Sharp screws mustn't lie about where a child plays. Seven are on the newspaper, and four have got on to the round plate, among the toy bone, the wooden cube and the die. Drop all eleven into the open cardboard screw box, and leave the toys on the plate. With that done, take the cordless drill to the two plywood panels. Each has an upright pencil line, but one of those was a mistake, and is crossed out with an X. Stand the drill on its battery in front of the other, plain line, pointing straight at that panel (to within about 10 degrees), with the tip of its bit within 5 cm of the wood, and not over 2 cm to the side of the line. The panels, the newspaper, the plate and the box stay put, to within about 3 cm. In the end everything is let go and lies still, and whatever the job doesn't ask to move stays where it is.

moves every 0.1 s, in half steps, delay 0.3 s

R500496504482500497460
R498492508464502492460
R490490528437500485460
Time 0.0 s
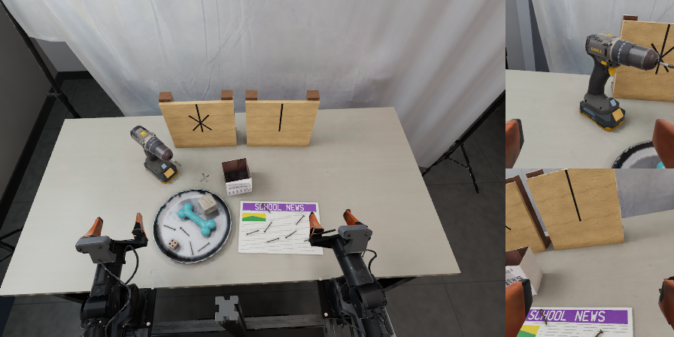C558 R556690330487523596597524508100 L410685324492514599599492509100

R482490543419496478460
R445522557425474472472
R413552561441452471489
R389580560459436472500
R375588561473428475500
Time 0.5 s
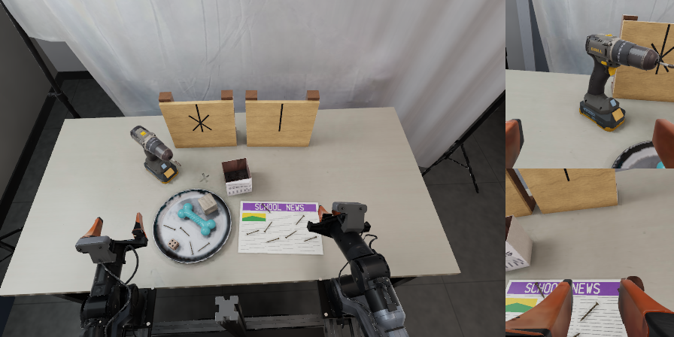C558 R554688334489558581599517501031 L410685324492514599599492509100

R372590565485428477500
R372592565491430477500
R380598564495434478500
R387600560499438480500
R421590546501456486500
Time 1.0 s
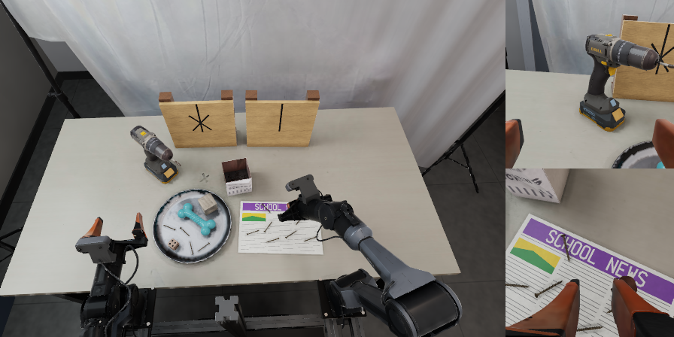C558 R533705346474583549591503542025 L410685324492514599599492509100

R456576530502474492500
R483542517504490496500
R491516514504496498500
R495502510
R498500506
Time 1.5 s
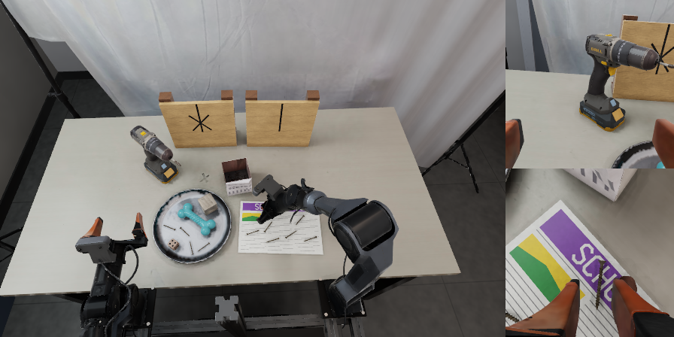C558 R516726355469588535571496571025 L410685324492514599599492509100

R498500506
R498500506
R498498506
R498498504
hold
hold
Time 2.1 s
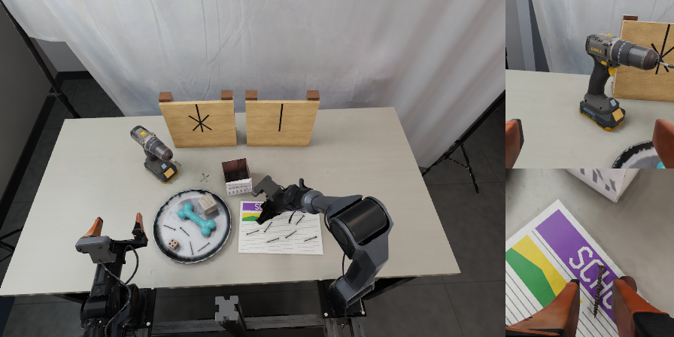C558 R516726356469588536570495571025 L410685324492514599599492509100

hold
R502514500 L498502506480500499460
R504526498 L497504510460498496460
R506532498 L497510520426496490460
R506532496 L496516528401494485460
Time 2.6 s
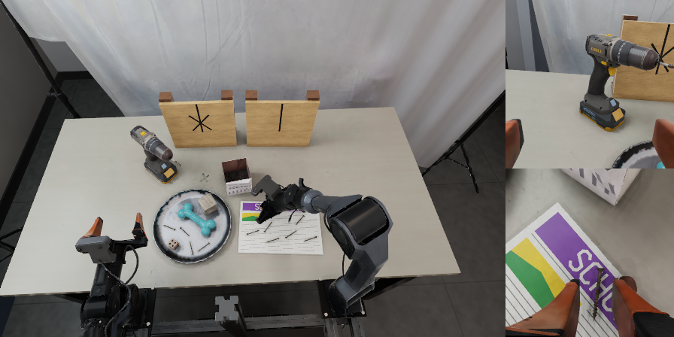C558 R516726356469588536570495571025 L410685324492515599599492509092

R506526494498500500489 L510540531394484466469
R506520494498500500489 L525560527397470450487
R506512492498502498481 L543580520409444443500
R508508492498502498485 L559588517417428441500
R506480494496500502500 L573598518425410448500
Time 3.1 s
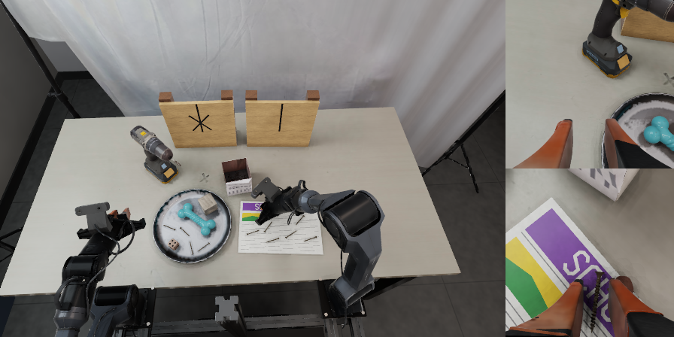C558 R515731357469587537570495571018 L410686331494566574597488519023

R502450500496498504500 L575602518428404458500
R508416534491502510500 L577612514436404468500
R512392569485502515496 L576620508439406475500
R511386593479506515496 L552608501461436486500
R507386599477506513496 L532592498478462493500
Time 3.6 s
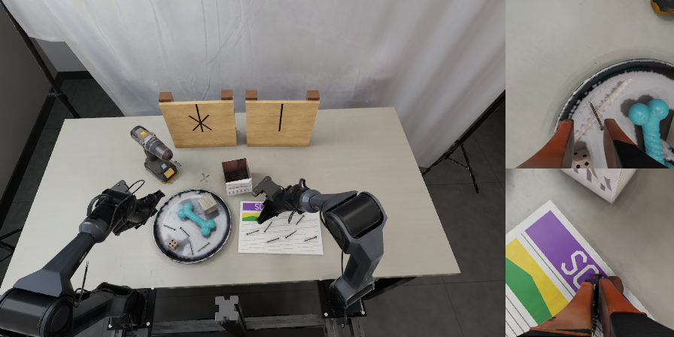C558 R516727358468587537570496571005 L422704337498597523565484574022

R468402582474506507496 L516556499492486496500
R434418565470504502496 L508528498498494498500
R398452529466506498496 L506512496
R376478497464506496496 L504508496
R401512479470506496496 L504506494
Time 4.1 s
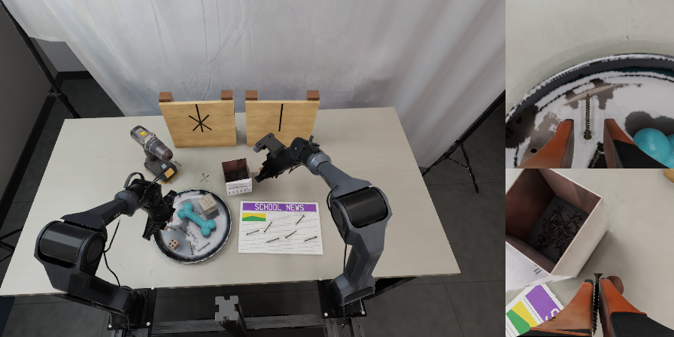C558 R512704380460587529572511568005 L430722339502600501534498594022

R435534474476504495496 L504506494
R475528485486502495496 L504506494
R496514494494502498496 L502504496
R504502496
R504496496
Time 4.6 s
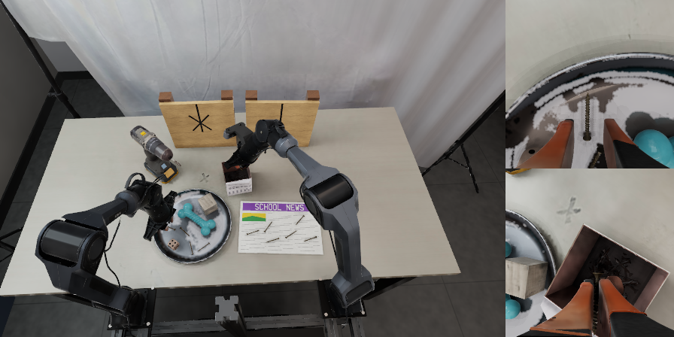C558 R491703381461591514574522563005 L430723339502600501533498594022

R504498496
R504498496
R504498498
R504498498
R504496498
R502496498
R502498498
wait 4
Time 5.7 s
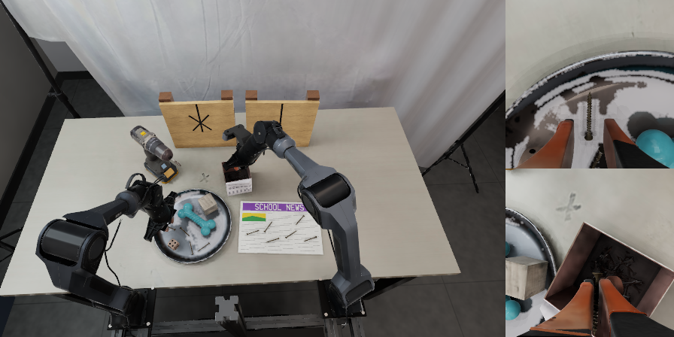C558 R491704381462592512575523563005 L431723338502600500533499594022

R502498500500500500518 L502514500
R502498500500500500518 L504526498
R507478490500496496512 L504530498
R509458480502490492500 L502528500
R531444442511466481500 L502520502500500500491
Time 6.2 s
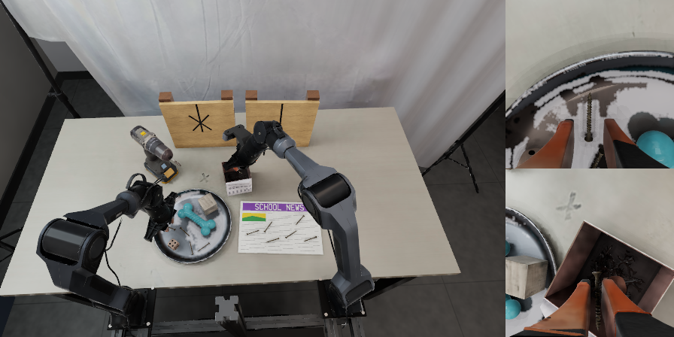C558 R491704381462592512575523562015 L431724338502600500533499594022

R547436404520444471500 L502514502500500500491
R561470375522426465500 L500508500500500500482
R568508361520416463500 L498508496498500500486
R569556366514414463500 L500474494498504502500
R565582379512416465500 L502440494498506502500
